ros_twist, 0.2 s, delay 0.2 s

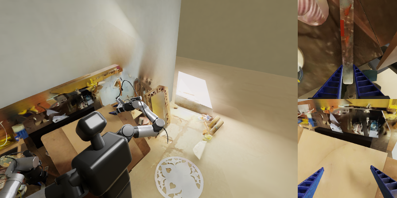R 341 -420 275, 90 35 -27, 37 -93 4, 103. L 370 269 27, 14 -10 -98, -55 -84 0, 25. Camera -577 348 1082, 47 -72 -52, -84 -55 0

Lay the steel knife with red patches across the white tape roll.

right_twist: {linear: {x: 0.000, y: 0.000, z: 0.000}, angular: {x: 0.00, y: 0.00, z: 0.00}}
right_gripper: {position: 0.103}
left_twist: {linear: {x: -0.101, y: -0.044, z: 0.036}, angular: {x: 0.02, y: 0.03, z: 1.02}}
left_gripper: {position: 0.000}
